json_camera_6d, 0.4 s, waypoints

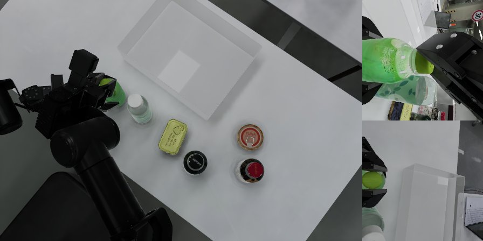R -195 -99 889, 32 -41 86, 87 49 -8, 29. L -191 -80 990, 96 -8 28, 13 98 -17, 61. Camera 1027, 0 -18 -98
{"right": {"position": [-0.195, -0.099, 0.889], "rotation": [0.388, -0.767, -0.511, 0.866, 0.494, -0.083], "gripper": 0.029}, "left": {"position": [-0.191, -0.080, 0.990], "rotation": [0.259, -0.201, -0.945, 0.127, 0.977, -0.173], "gripper": 0.061}}

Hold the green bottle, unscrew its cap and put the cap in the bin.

{"right": {"position": [-0.195, -0.099, 0.889], "rotation": [0.157, -0.851, -0.501, 0.979, 0.201, -0.036], "gripper": 0.000}, "left": {"position": [-0.192, -0.080, 0.990], "rotation": [0.260, -0.202, -0.944, 0.129, 0.976, -0.173], "gripper": 0.020}}
